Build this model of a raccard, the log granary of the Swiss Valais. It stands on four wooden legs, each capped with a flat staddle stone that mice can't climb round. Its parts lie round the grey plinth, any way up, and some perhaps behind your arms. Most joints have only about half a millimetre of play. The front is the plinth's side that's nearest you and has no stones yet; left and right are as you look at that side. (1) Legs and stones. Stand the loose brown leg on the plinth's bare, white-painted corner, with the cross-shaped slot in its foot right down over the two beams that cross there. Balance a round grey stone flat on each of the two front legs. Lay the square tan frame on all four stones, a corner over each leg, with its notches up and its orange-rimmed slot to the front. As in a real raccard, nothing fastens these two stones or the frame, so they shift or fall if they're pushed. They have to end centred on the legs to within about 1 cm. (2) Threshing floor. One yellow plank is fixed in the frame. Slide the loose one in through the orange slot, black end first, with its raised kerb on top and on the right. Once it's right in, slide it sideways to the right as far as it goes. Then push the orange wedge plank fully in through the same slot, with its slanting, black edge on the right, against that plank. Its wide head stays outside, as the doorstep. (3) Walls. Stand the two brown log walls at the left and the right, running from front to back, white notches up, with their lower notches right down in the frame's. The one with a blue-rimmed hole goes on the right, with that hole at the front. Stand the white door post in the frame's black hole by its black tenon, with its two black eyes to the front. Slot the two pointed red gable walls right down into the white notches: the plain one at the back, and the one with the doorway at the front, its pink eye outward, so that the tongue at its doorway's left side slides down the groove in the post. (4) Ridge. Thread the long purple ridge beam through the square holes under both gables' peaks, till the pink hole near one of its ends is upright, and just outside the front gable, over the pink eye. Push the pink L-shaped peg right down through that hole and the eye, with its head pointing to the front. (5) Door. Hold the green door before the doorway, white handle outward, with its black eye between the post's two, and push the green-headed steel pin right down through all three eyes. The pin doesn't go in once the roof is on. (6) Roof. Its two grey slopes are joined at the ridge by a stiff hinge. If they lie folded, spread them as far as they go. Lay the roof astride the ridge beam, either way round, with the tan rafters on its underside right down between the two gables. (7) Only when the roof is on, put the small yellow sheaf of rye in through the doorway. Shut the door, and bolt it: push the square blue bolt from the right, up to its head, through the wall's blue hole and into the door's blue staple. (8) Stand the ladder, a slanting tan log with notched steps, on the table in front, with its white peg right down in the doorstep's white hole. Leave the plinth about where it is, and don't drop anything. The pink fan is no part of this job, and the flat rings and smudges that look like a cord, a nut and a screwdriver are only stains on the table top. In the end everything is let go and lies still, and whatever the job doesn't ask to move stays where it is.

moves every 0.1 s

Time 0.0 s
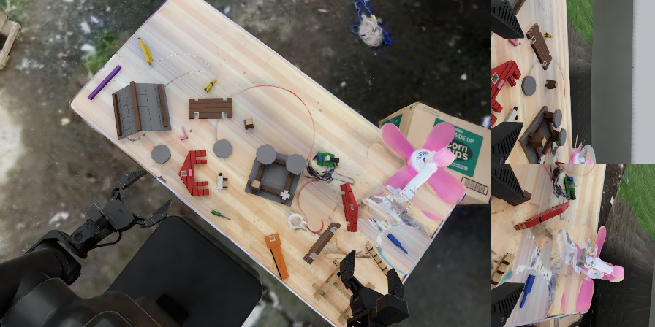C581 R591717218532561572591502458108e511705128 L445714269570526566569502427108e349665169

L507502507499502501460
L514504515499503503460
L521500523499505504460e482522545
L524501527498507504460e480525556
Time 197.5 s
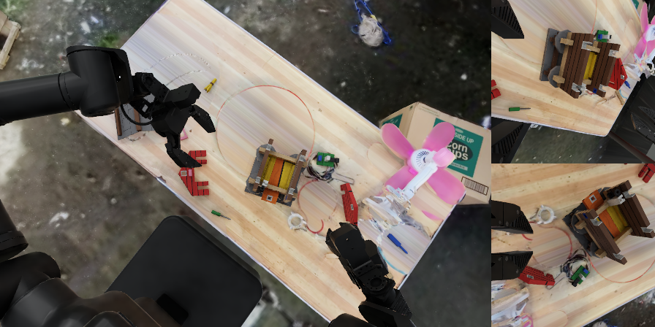C581 R564698235494591541587485547026e566654133 L479699285554574460473470408108e370632282

R522509503503510506500
R520510505503508507500
R527512508505510509500
R522511505504509508500
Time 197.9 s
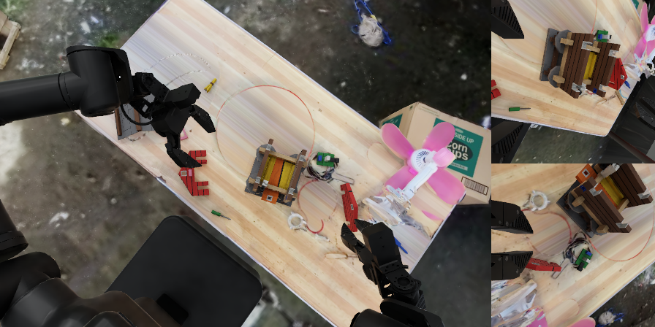C581 R574703238490588547594492534026e564660132 L479699285554574460473470408108e370632282

R519515503502509506500
R523520504502511506500
R522522503501511507500
R516521502500509504500e497507503
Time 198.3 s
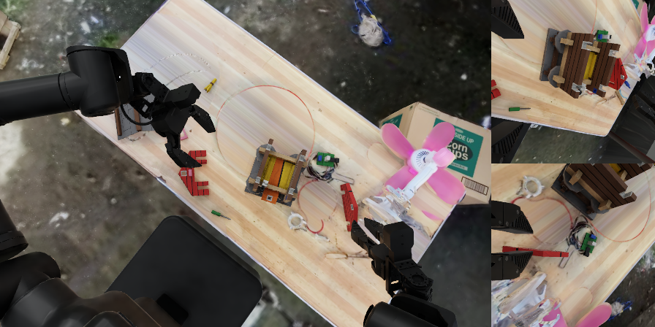C581 R582711239491586550598499520026e562665133 L479699285554574460473470408108e370632282

R511518502500507501500e498505503
R508516501499505501500
R506513501499504501500
R505510501500504501500
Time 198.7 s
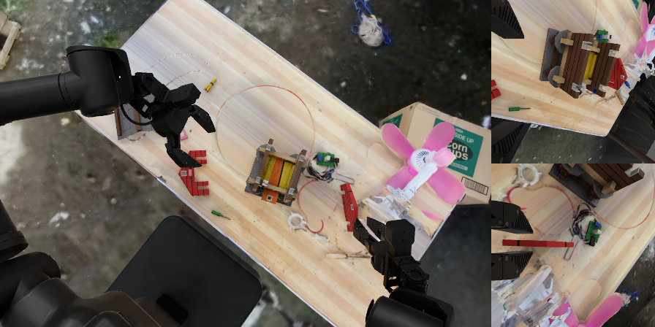C581 R586716240494586550599499513026e561667135 L479699285554574460473470408108e370632282

R502508502
R500507503
R500506504
R499507504
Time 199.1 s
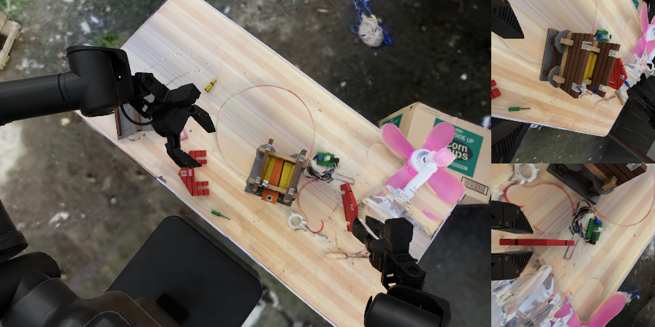C581 R586719241494586550599500511026e560668136 L479699285554574460473470408108e370632282

R500507504
R500506503e502497501
R500503502e502496500
hold
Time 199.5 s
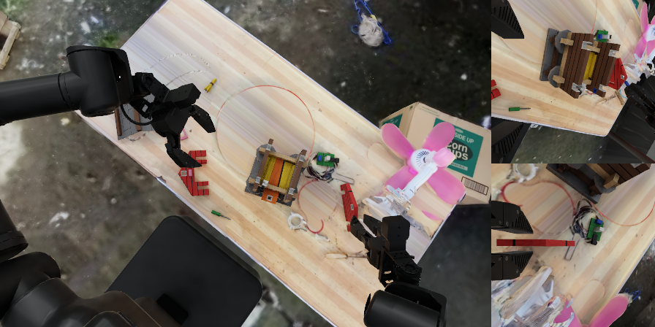C581 R586722242494586550599500511026e560668136 L479699285554574460473470408108e370632282

hold
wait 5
R499508505
R498516509
R497513507
